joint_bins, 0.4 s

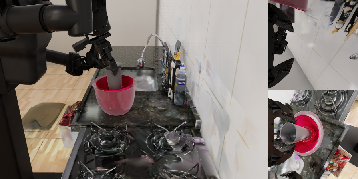R joints -101 -25 101 -121 22 -16 74, 348 44 322, 29 11 -95, -43 90 -3, 76. L joints 38 23 17 -112 125 50 -40, 314 215 399, 71 -45 54, -25 56 79, 95. Camera 457 -1094 747, -1 91 -41, 100 1 0

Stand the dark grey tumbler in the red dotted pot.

132 129 132 129 134 130 125 93 128 128 128 128 128 128 128 255
